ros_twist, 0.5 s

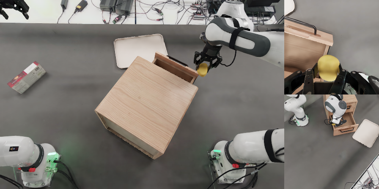R 427 146 247, -30 8 -95, -27 -96 0, 53. Camera -44 515 1044, 39 -4 -92, -4 -100 2

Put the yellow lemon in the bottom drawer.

twist: {linear: {x: 0.043, y: 0.135, z: 0.015}, angular: {x: 0.00, y: 0.01, z: -0.35}}
gripper: {position: 0.013}
